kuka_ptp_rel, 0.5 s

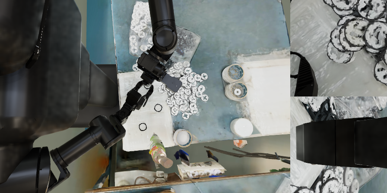R joints 24 -21 30 -104 8 7 20, 256 14 15, 50 71 -50, 82 -58 0, 37. L joints -64 29 -98 -105 135 43 72, 269 32 72, 0 0 -100, -58 -82 0, 35. Camera 245 -121 837, 0 9 -100, 100 0 0

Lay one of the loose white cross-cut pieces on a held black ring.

R: PTP_REL {A1 -0.06, A2 0.10, A3 0.04, A4 0.24, A5 -0.10, A6 -0.26, A7 -0.14}
R: GRIP(32.8)
L: PTP_REL {A1 2.13, A2 -1.19, A3 -1.32, A4 3.73, A5 -4.90, A6 0.00, A7 -3.98}
L: GRIP(31.9)
